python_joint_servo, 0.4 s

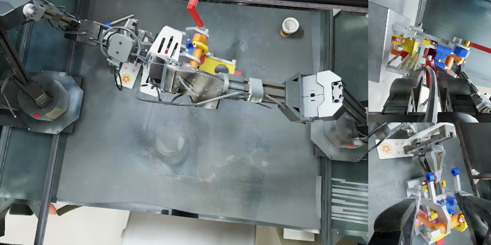R joints 2 41 -59 -34 91 12, 97 111 248, 55 26 -80, 83 -32 46, 48. L joints 55 18 53 -112 81 -126, 163 110 130, -21 -98 -1, 29 -7 95, 11. Camera -196 22 919, 19 1 -98, 9 -100 1
right.servo_j([0.032, 0.711, -1.028, -0.590, 1.586, 0.215])
right.gripper.move(0.048)
left.servo_j([0.958, 0.305, 0.923, -1.960, 1.413, -2.202])
left.gripper.move(0.011)

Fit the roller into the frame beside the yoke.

right.servo_j([0.033, 0.696, -1.012, -0.593, 1.578, 0.221])
right.gripper.move(0.049)
left.servo_j([0.922, 0.334, 0.905, -2.005, 1.399, -2.196])
left.gripper.move(0.000)
